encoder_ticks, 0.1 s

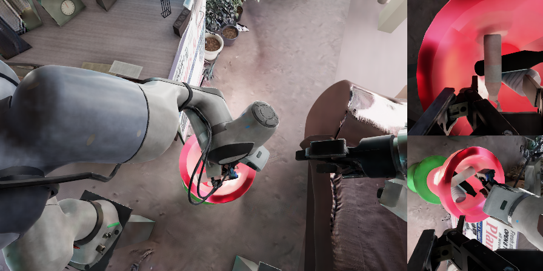R joints 26 -40 -24 -149 25 109 -9, 324 -191 541, -10 62 -78, -11 77 63, 88. L joints -37 12 -10 -132 2 129 9, 309 -3 281, -18 18 -97, 84 54 -6, 59. Camera 124 -16 1041, 34 13 -93, 35 -94 0
2342,1588,1778,354,2334,3283,1943,88,1632,2179,1930,546,2070,3518,2155,59

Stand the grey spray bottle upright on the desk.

2342,1588,1778,354,2334,3283,1943,88,1649,2308,1930,598,2049,3569,2183,59
